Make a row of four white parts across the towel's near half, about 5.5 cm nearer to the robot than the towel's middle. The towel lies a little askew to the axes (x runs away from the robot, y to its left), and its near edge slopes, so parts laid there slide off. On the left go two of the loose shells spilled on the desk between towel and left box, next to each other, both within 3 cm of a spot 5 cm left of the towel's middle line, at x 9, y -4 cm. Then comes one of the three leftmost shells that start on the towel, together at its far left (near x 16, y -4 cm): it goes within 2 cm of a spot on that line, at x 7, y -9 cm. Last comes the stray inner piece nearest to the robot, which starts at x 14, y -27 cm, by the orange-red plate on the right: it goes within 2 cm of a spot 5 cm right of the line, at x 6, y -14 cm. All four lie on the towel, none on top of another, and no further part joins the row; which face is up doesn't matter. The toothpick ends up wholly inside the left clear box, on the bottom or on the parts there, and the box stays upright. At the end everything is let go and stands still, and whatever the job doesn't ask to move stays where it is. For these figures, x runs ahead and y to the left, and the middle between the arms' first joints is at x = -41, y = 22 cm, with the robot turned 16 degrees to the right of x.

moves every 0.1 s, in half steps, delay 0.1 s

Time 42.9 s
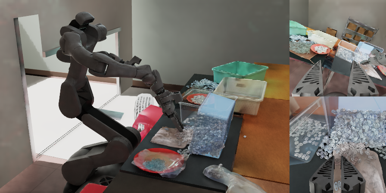C520 R554704665549586489478500402027e443611632 L521665768587535465476467409119e363624814

hold
hold
R498502501500500500495
R498502501500500500495
R500502500500500500492
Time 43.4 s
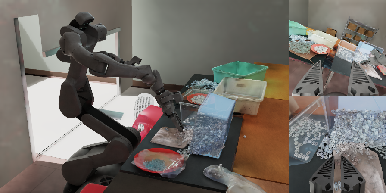C520 R554704665549586489477500403024e443611632 L521665768587535465476467409119e363624814

R499500498500500500492
R500500500500500500492
R500500500500500500492
R500500500500500500495
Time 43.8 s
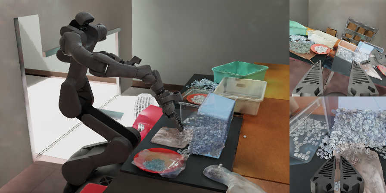C520 R554704665549587489477500403018e443611632 L521665768587535465476467409119e363624814

R500500500500500500495
R500500500500500500506
hold
hold
